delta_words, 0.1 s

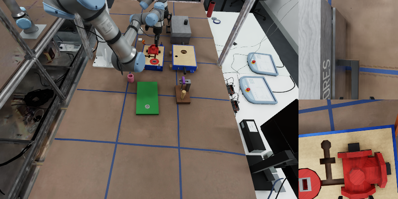R 75 842 1183, 0 100 -1, 20 1 98, 42. L 181 870 1559, 24 97 -1, -97 24 4, 42. Camera 986, 1 82 58, 100 -1 0

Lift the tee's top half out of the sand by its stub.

R left 15 up 6 away 11 ccw 5 close 1 L right 0 close 1
